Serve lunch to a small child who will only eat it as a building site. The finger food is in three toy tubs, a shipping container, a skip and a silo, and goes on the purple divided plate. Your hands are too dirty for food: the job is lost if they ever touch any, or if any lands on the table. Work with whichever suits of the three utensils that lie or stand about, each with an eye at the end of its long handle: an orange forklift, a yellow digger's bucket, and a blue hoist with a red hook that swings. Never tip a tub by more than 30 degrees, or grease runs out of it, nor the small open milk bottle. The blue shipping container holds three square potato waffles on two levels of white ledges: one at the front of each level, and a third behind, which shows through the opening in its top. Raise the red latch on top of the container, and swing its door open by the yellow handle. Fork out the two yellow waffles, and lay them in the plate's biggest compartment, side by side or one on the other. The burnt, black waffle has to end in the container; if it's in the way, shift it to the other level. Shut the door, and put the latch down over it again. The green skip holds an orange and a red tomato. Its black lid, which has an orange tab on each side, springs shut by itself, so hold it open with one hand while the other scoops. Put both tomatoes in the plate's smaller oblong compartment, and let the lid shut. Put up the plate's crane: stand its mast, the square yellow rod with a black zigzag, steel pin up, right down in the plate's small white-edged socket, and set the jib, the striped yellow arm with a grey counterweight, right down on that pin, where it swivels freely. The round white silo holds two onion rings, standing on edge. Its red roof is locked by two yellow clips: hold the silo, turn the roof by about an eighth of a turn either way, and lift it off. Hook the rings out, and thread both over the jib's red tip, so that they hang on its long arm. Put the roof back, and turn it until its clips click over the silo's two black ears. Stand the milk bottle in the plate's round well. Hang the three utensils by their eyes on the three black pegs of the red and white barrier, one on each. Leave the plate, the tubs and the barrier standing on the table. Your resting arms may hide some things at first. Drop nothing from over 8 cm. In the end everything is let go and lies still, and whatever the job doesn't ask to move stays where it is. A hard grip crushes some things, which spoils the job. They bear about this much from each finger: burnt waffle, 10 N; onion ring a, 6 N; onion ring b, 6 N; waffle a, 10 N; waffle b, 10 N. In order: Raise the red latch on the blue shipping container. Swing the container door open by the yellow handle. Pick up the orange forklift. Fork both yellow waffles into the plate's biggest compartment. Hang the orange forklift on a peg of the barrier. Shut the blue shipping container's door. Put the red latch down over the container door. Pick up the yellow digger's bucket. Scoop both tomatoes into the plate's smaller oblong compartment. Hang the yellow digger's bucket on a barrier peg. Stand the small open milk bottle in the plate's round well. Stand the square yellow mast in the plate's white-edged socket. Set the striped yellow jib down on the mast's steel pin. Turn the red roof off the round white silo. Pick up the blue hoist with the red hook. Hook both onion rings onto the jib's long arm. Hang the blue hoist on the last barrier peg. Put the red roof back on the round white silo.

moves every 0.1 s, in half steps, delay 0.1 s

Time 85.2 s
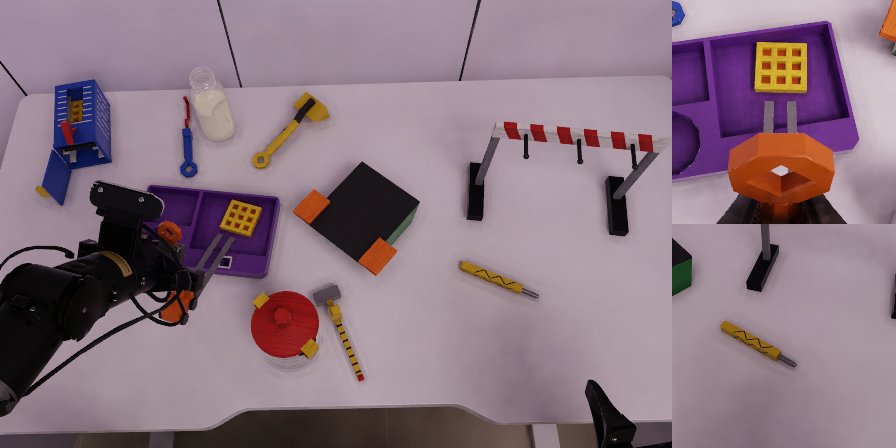C564 R569650275488549586599505511100 L443665324519580557595499470014

L435494520525478502490
L425492526532474504490
L417496530532472504490
L413500531532472504490
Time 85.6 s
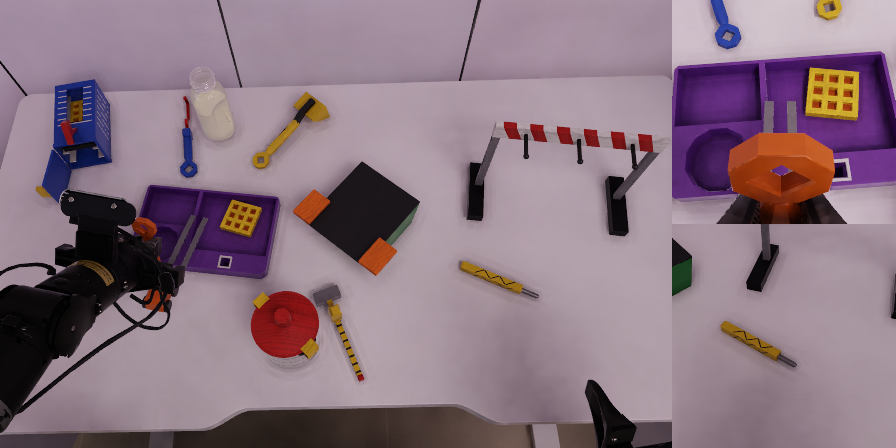C564 R569650275488549586599505511100 L432665328510570570598504482014

L430500524524478503490
L433508524520478501490
L427518526517478501490
L425524526514478501490
